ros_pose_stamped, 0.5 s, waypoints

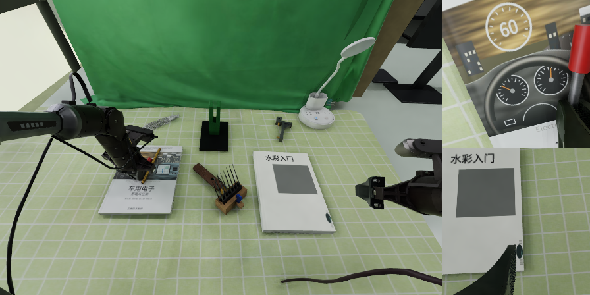R 220 -308 173, 56 -2 -83, -4 -100 0, 98. L 335 266 32, 7 -3 -100, -29 -96 1, 7. Camera 13 38 515, 67 -2 -74, 1 -100 4
right_pose: {position: {x: 0.2199, y: -0.3082, z: 0.1728}, orientation: {x: 0.956, y: -0.016, z: 0.294, w: 0.007}}
right_gripper: {position: 0.0985}
left_pose: {position: {x: 0.3353, y: 0.2664, z: 0.0320}, orientation: {x: 0.989, y: -0.146, z: 0.037, w: 0.009}}
left_gripper: {position: 0.0072}

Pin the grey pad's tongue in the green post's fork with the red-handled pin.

right_pose: {position: {x: 0.2204, y: -0.3078, z: 0.1729}, orientation: {x: 0.956, y: -0.017, z: 0.294, w: 0.006}}
right_gripper: {position: 0.0990}
left_pose: {position: {x: 0.3288, y: 0.2623, z: 0.0614}, orientation: {x: 0.998, y: -0.045, z: 0.041, w: 0.009}}
left_gripper: {position: 0.0000}
